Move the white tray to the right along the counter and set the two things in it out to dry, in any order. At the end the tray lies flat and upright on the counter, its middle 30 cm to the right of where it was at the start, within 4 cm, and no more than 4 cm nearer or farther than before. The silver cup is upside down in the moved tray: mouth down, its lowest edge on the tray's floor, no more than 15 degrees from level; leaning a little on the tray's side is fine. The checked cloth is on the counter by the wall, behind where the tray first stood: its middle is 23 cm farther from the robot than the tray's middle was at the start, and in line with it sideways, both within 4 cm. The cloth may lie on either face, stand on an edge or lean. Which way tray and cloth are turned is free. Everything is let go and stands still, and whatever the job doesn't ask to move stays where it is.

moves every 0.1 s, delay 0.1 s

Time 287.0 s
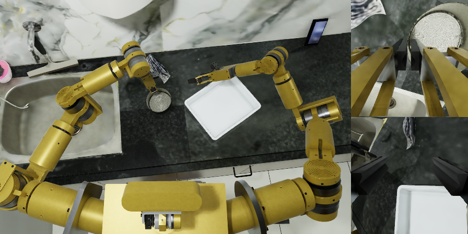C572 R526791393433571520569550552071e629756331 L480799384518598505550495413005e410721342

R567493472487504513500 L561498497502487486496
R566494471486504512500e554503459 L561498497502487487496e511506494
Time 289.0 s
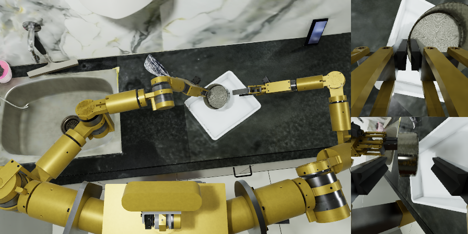C572 R560787374414551507551582527071e659759306 L534797383551582526575473440005e423728334

R480509501
R484507501
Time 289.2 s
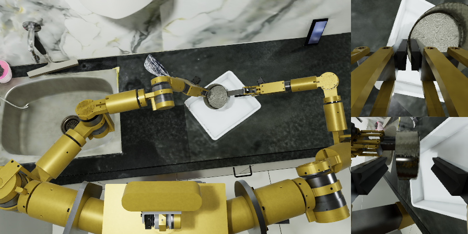C572 R556789375414551507551582527071e657761307 L534797383551582526575473440005e423728334

R487505501
R493502500500500501460
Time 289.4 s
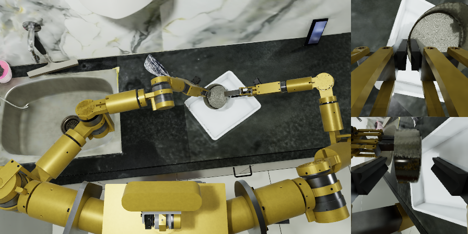C572 R554790375414550507550582527071e655762307 L534797383551582526575473440005e423728334

R498500500500500501460
R500500500500500500460
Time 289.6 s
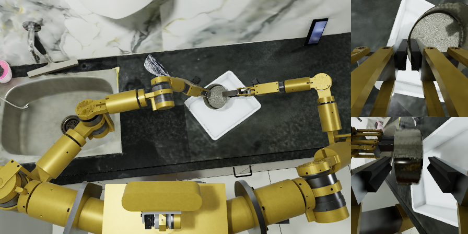C572 R553790375414550507550582527043e655763308 L534797383551582526575473440005e423728334

R500500500500500500460
R500500500500500500460
